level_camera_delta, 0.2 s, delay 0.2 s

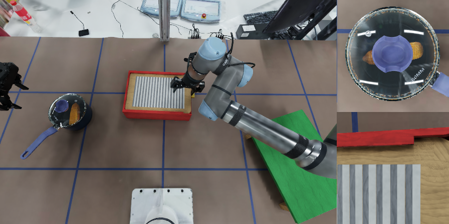R 79 694 372, -22 97 1, 97 22 -4, 87. L -551 550 266, 0 100 0, 0 0 -100, 76. Camera 788, 1 93 36, 100 -1 0

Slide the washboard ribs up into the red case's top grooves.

R503483499500500500501 L500500500500500500501
